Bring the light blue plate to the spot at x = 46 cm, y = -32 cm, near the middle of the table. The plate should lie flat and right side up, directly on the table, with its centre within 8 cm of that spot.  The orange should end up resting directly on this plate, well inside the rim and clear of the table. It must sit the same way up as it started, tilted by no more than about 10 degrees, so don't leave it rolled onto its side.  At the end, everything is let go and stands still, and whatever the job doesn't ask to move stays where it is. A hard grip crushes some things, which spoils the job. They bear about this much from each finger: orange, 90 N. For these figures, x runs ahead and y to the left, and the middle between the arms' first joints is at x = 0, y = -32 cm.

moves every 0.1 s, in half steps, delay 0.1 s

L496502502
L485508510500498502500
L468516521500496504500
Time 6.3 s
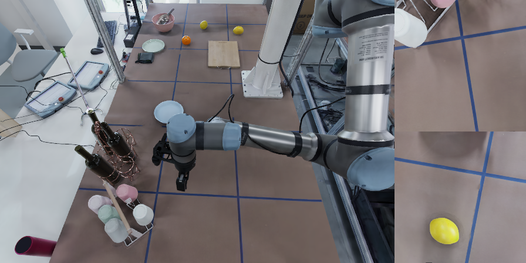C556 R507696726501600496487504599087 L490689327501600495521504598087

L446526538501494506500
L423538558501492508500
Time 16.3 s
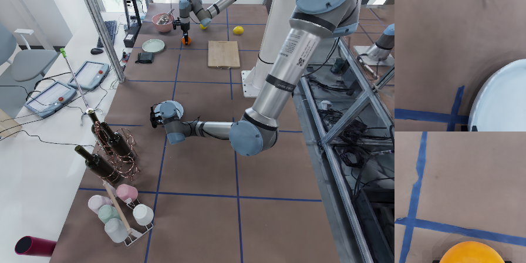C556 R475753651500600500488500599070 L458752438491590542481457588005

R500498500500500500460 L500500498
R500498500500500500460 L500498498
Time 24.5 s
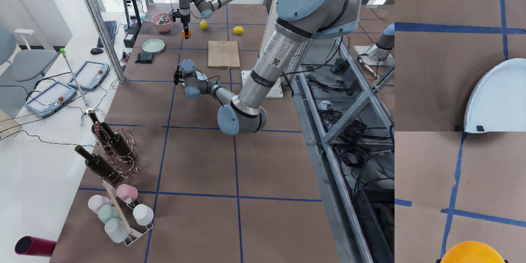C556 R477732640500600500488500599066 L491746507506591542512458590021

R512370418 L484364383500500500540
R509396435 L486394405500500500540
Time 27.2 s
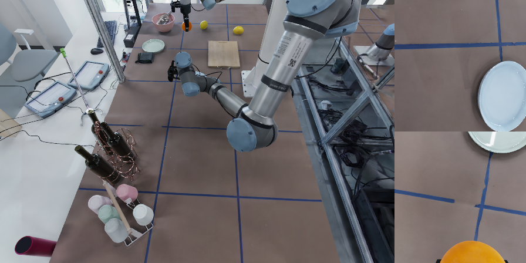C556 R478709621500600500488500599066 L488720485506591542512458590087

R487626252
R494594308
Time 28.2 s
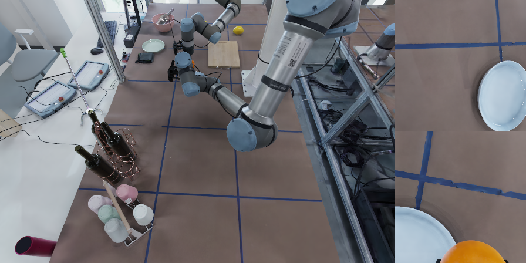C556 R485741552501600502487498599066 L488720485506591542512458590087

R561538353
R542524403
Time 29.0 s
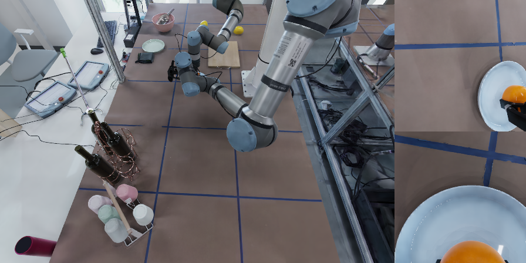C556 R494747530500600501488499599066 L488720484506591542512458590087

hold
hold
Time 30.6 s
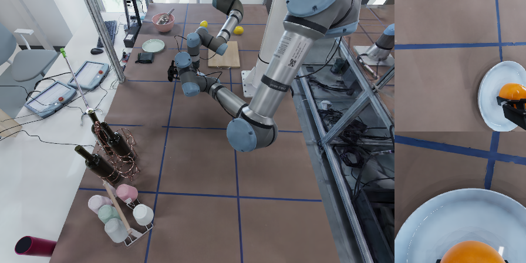C556 R493750530500600500488500599066 L488720484506591542512458590087

R498506500
R498508500
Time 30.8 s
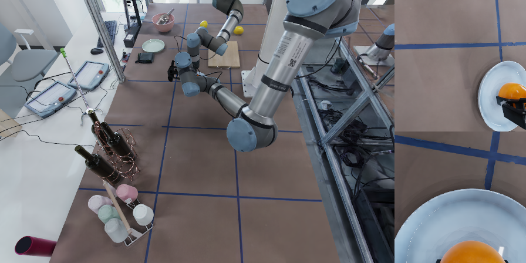C556 R493750530500600500488500599066 L488720484506591542512458590087

R498508500
R500508500
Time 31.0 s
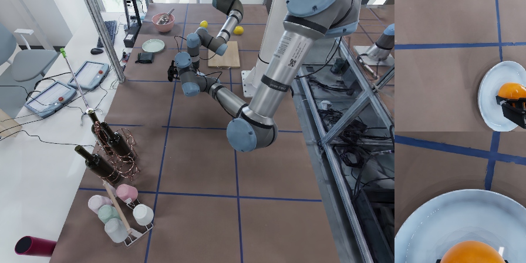C556 R493751530500600500488500599066 L488720484506591542512458590087

R500506500
R500504500
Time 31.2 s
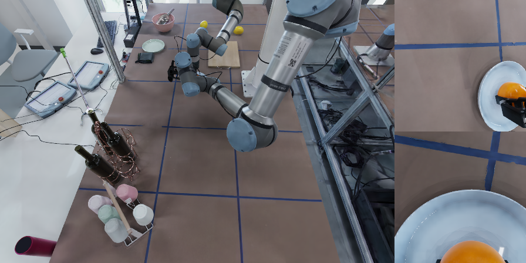C556 R493751530500600500488500599066 L488720484506591542512458590087

hold
hold
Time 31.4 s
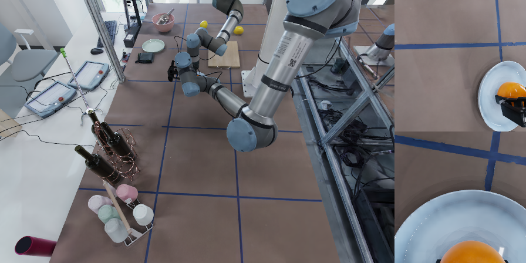C556 R493751530500600500488500599066 L488720484506591542512458590087

hold
R502502500500500500522
R500500500500500500522
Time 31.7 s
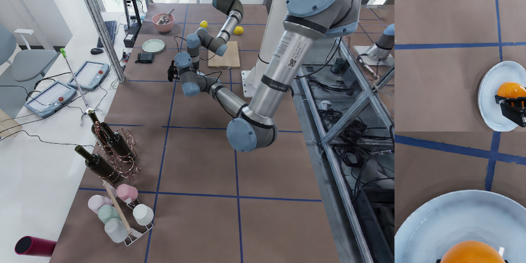C556 R493751530500600500488500599066 L488720484506591542512458590087

R500500500500500500522
R500500502500500500522
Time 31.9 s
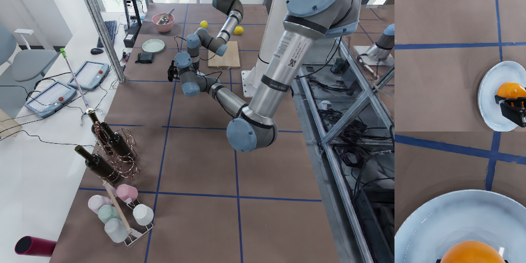C556 R493751530500600500488500599067 L488720484506591542512458590087

R500480502500500500519
R500462502
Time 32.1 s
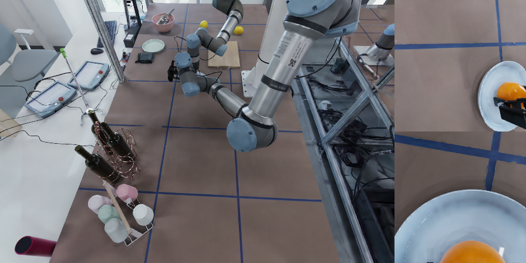C556 R493751530500600500488500599086 L488720484506591542512458590087

R502428502
R502400504
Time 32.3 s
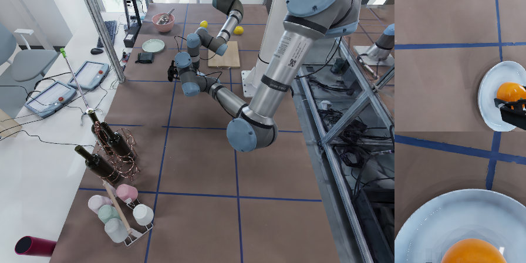C556 R493750530500600500488500599087 L488720484506591542512458590087

R515380507
R529368507
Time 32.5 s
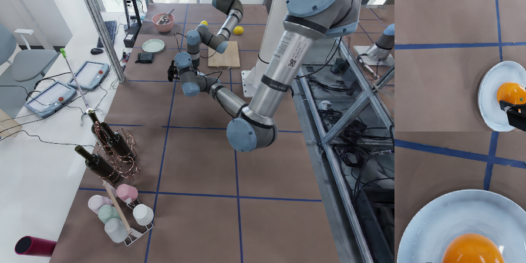C556 R493744530500600500488500599087 L488720484506591542512458590087

R545370511
R560374512
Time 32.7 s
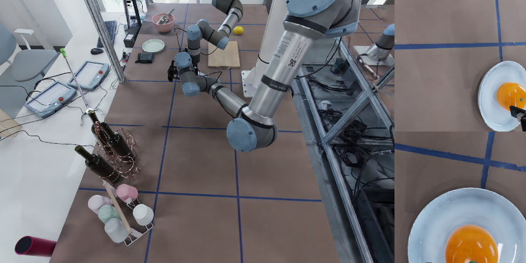C556 R495737530500600500488500599087 L488720484506591542512458590087

R549406511
R535438510
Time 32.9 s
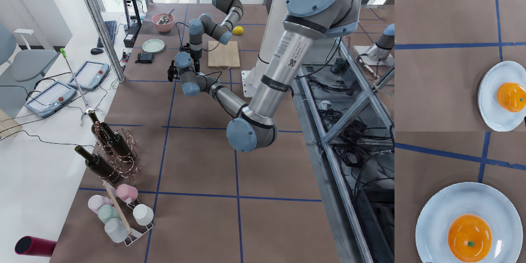C556 R498729530500600500488500599087 L488720484506591542512458590087

R523466506
R511484505
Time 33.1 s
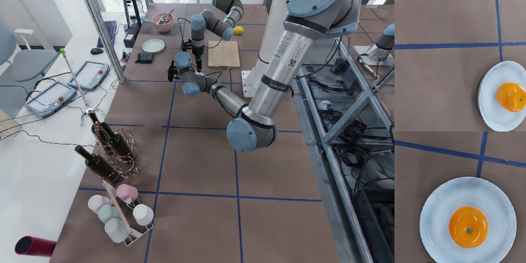C556 R500724531500600500488500599087 L488720484506591542512458590087

R506494503
R502498504
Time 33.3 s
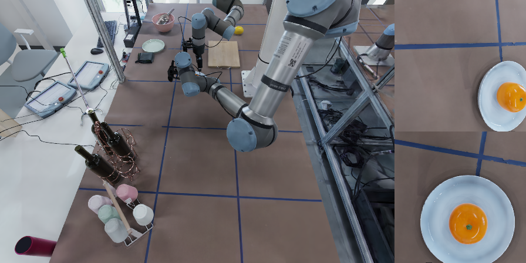C556 R501723531500600500488500599087 L488720484506591542512458590087

hold
hold
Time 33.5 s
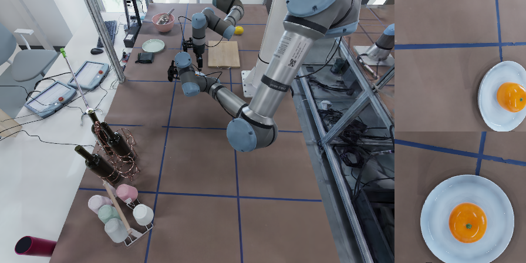C556 R501723531500600500488500599087 L488720484506591542512458590087

hold
hold
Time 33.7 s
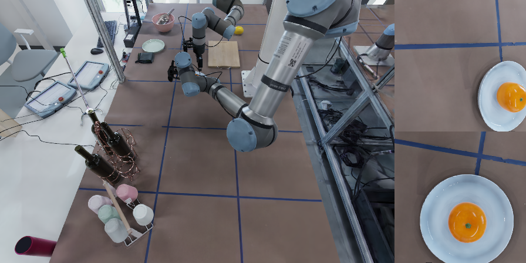C556 R501723531500600500488500599087 L488720484506591542512458590087

hold
hold
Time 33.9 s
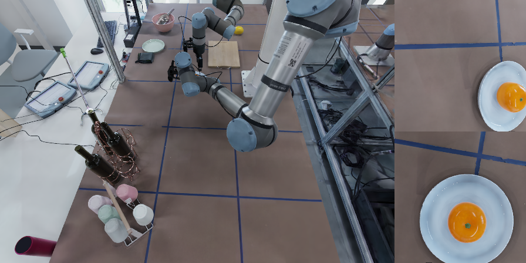C556 R501723532500600500488500599087 L488720484506591542512458590087

hold
hold
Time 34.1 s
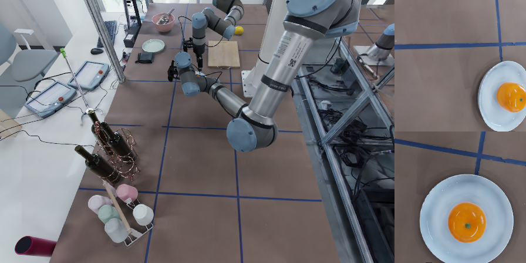C556 R501723532500600500488500599087 L488720484506591542512458590087

hold
hold
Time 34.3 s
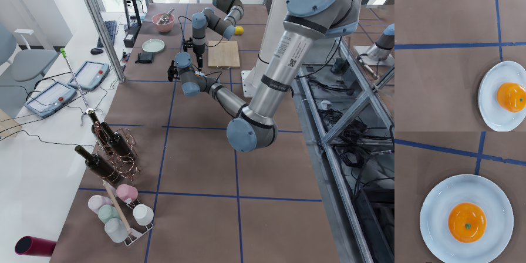C556 R501723532500600500488500599087 L488720484506591542512458590087

hold
hold
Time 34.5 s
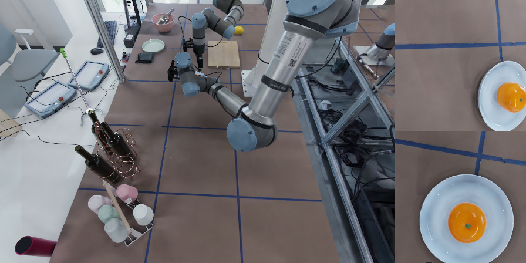C556 R501723532500600500488500599087 L488720484506591542512458590087

hold
hold
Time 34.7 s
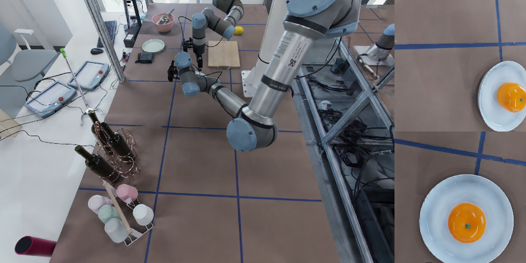C556 R501723532500600500488500599087 L488720484506591542512458590087

done
